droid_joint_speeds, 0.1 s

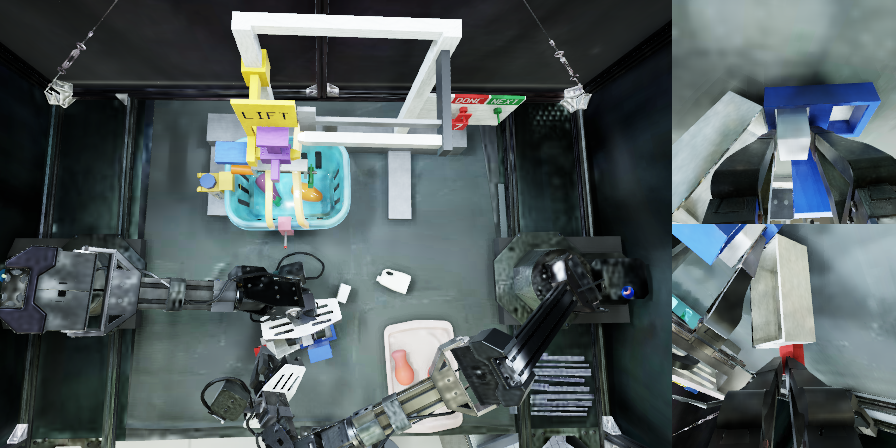R joints 27 52 -43 -46 81 63, -139 110 98, 61 37 -70, -76 53 -38, 0. L joints -4 26 11 -28 49 -91, -111 31 33, -38 -9 -92, 25 -97 -1, 20. Camera 1 -1 899, 14 -3 -99, 0 -100 3

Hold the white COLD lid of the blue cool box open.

[0.00, 0.00, 0.00, 0.00, 0.00, 0.00, 1.00, -0.01, 0.00, 0.00, 0.00, 0.00, -0.01, 1.00]
